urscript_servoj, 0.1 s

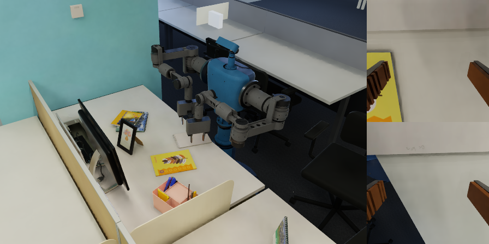R joints -2 76 -104 87 89 20, 203 -138 71, 2 2 -100, 94 -34 1, 68. L joints -4 94 -87 -95 87 18, 266 50 70, -1 -5 -100, -94 33 0, 67. Camera 1211 1300 1269, -46 -68 -56, -83 56 0
servoj([-0.0308, 1.3262, -1.8220, 1.5223, 1.5530, 0.3478]) # right
rq_move(0) # right
servoj([-0.0683, 1.6445, -1.5242, -1.6532, 1.5136, 0.3110]) # left
rq_move(3) # left

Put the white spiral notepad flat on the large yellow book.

servoj([-0.1941, 1.3423, -1.7952, 1.3651, 1.5517, 0.3304]) # right
servoj([0.0979, 1.6696, -1.5058, -1.4873, 1.5184, 0.2966]) # left
rq_move(0) # left
